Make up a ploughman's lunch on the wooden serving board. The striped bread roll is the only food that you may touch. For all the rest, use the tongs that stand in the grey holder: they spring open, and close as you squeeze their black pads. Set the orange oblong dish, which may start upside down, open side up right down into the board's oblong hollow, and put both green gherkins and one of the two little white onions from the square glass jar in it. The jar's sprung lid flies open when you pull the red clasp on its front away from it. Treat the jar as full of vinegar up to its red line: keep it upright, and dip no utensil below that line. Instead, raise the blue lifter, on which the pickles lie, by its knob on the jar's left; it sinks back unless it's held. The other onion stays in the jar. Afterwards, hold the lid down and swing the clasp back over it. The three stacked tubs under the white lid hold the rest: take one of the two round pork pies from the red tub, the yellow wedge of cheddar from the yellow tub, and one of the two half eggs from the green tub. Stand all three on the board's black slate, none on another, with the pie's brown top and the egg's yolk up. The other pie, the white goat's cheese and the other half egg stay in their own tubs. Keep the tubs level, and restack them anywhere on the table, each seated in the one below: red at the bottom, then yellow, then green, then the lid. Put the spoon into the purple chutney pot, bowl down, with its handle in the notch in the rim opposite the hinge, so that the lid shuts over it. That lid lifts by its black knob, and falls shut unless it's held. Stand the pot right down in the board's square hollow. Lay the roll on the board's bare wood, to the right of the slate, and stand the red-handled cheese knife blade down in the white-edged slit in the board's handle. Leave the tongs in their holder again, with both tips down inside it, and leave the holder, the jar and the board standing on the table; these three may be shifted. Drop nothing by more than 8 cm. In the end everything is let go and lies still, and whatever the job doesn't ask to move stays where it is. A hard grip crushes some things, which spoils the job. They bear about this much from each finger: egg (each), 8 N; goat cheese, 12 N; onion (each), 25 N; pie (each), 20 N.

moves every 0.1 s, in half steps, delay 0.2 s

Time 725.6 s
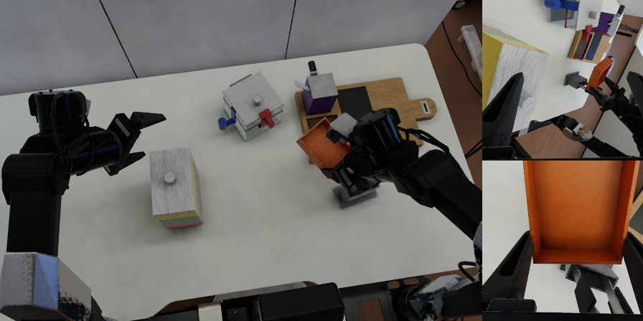C571 R549696319467586539576500565076 L457670320553569550554427542096

R506520521492516499490 L433512513516496527500
R505516519492512499490 L441512510513494520500
R505518519492514499490 L444518509508496522500
R504518521492518499490 L437526512509498528500
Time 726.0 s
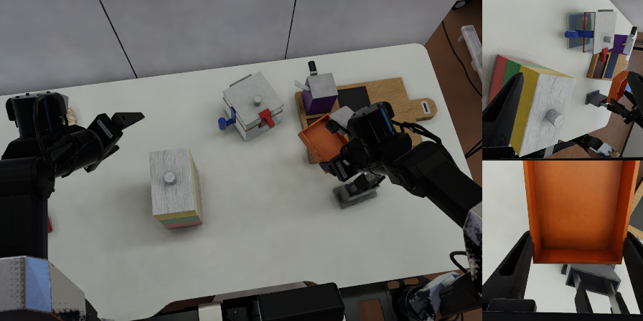C571 R550699323471588538582503558076 L446671323541570558564433536096

R505518517492514497490 L439526512508496524500
R505520517492512497490 L442534508506496523500
R507520519492514499490 L440542508505496527500
R507520519490516498490 L440546508503496527500
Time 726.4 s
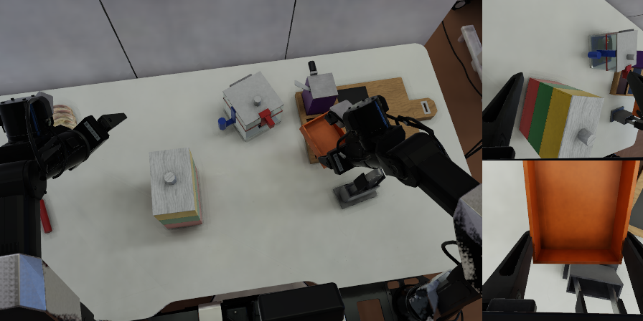C571 R550701325474590536587505550076 L435675325529572563575442532096

R507520519490516498490 L442550508500498524500
R507520519492514499490 L442552508500498524500
R507522519492514499490 L440558508500496526500
R506516513494510497490 L461542503499496516500
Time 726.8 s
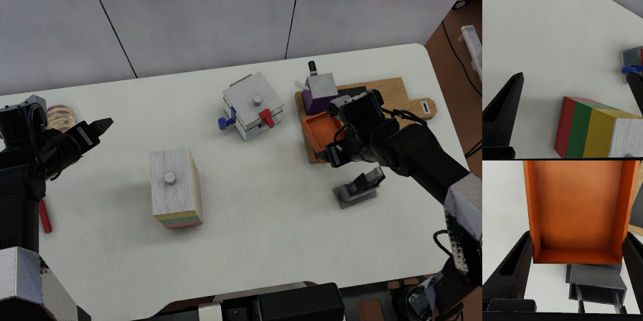C571 R550704328477591534591507541076 L424683327515574566584456531096

R506516513494510497490 L461542503497496516500
R506516515492514499490 L450546508500498522500
R507518517492516499490 L442560508500498526500
R506516513494510497490 L461548503497498516500
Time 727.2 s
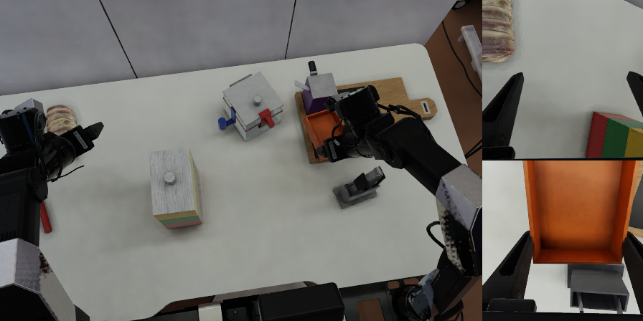C571 R551706331480593532593508535076 L416690329503574567589468532096

R506520513494508497490 L461548503497496516500
R506524513494512499490 L450548508498496522500
R506526515494514499490 L446556507498496524500
R506520511494508499490 L461548503497498516500
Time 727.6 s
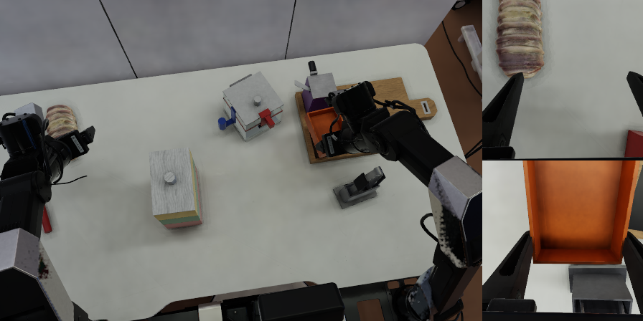C571 R551709333482594530596509528076 L407698331491573568593481533096

R505518509494506499490 L471542503498498512500
R505516509496508499490 L473536505498498510500
R505516509496508499490 L477538504497498508500
R505514507496506497490 L479536503497498508500
